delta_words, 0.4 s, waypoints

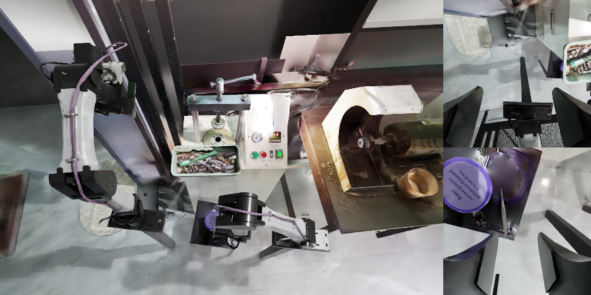R 86 1154 220, -6 85 53, 99 -3 16, 50. L -320 637 477, 4 89 45, 100 0 -8, 87. Camera 936, 2 88 48, 100 -2 0

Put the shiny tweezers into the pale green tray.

R left 29 down 119 near 18 tipaway 1 ccw 2 tipleft 3 close 1
